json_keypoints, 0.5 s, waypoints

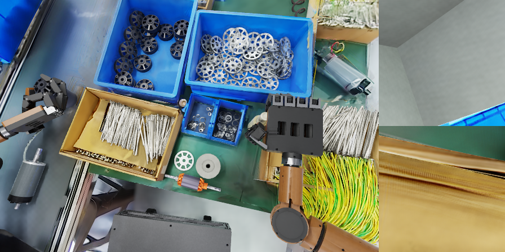R 606 -310 131, 13 11 -99, -78 62 -4, 49, tips -94 -74 148, -103 -124 153, -79 -142 150, -37 -90 43, -19 -109 35. L 661 502 127, 85 51 10, 45 -82 35, 57, tips -88 71 151, -122 146 147, -82 148 151, -37 90 42, -18 109 35. Camera 414 -128 766, 22 9 -97, 11 -99 -7
{"right": {"points": [589.9, -323.0, 249.0, 632.7, -331.5, 132.0, 578.7, -288.6, 129.5], "thumb": [-94.4, -74.5, 148.2], "index": [-102.6, -123.9, 152.8], "middle": [-78.6, -141.6, 150.1], "ring": [-37.3, -90.4, 42.9], "little": [-18.9, -109.1, 34.9]}, "left": {"points": [558.9, 440.9, 114.6, 678.8, 470.0, 140.3, 644.1, 533.8, 113.6], "thumb": [-88.2, 71.2, 150.7], "index": [-122.3, 146.3, 147.0], "middle": [-82.2, 147.5, 151.0], "ring": [-36.9, 90.3, 42.3], "little": [-18.3, 109.0, 35.0]}}

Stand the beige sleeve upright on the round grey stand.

{"right": {"points": [589.6, -322.9, 248.9, 618.1, -320.0, 131.2, 592.5, -299.6, 130.0], "thumb": [-95.3, -82.0, 140.3], "index": [-97.6, -114.9, 144.7], "middle": [-53.7, -103.3, 134.2], "ring": [-37.8, -90.8, 42.2], "little": [-19.3, -109.4, 34.2]}, "left": {"points": [558.5, 440.3, 113.5, 685.4, 456.6, 144.6, 636.7, 546.1, 107.1], "thumb": [-93.0, 66.0, 155.4], "index": [-131.2, 159.3, 153.2], "middle": [-106.9, 179.0, 149.9], "ring": [-36.9, 90.5, 42.6], "little": [-18.0, 109.0, 35.8]}}
